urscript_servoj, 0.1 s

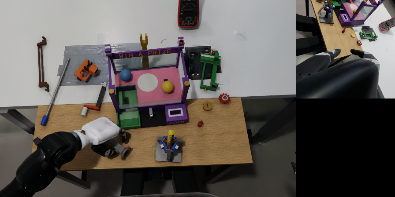R joints 3 -110 59 -48 22 -5 -72, 269 -339 212, 54 61 -58, 84 -35 42, 21, tips -6 90 168, -6 136 176, -16 97 119, -34 98 119, -51 98 109. L joints -34 38 -32 -19 30 8 -52, 356 101 34, -23 -29 -93, 79 -61 0, 34, tips -14 91 170, -15 149 177, 1 103 122, 22 107 121, 38 110 118. Camera 149 -7 872, 40 1 -92, -3 -100 -3
servoj([0.0526, -1.9138, 1.0284, -0.8412, 0.3820, -0.0901, -1.2557]) # right
rq_move(200) # right
set_thumb([-0.006, 0.090, 0.168]) # right
set_index([-0.006, 0.136, 0.176]) # right
set_middle([-0.016, 0.097, 0.119]) # right
set_ring([-0.034, 0.098, 0.119]) # right
set_little([-0.051, 0.098, 0.109]) # right
servoj([-0.5990, 0.6653, -0.5527, -0.3332, 0.5211, 0.1385, -0.9068]) # left
rq_move(163) # left
set_thumb([-0.014, 0.091, 0.170]) # left
set_index([-0.015, 0.149, 0.177]) # left
set_middle([0.001, 0.103, 0.122]) # left
set_ring([0.022, 0.107, 0.121]) # left
set_little([0.038, 0.110, 0.118]) # left

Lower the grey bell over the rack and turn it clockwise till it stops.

servoj([0.0507, -1.9138, 1.0306, -0.8403, 0.3815, -0.0915, -1.2560]) # right
rq_move(183) # right
set_index([-0.006, 0.135, 0.176]) # right
servoj([-0.5895, 0.6626, -0.5527, -0.3330, 0.5296, 0.1343, -0.8991]) # left
rq_move(150) # left
set_thumb([-0.014, 0.092, 0.170]) # left
set_index([-0.015, 0.148, 0.177]) # left
set_middle([0.001, 0.103, 0.121]) # left
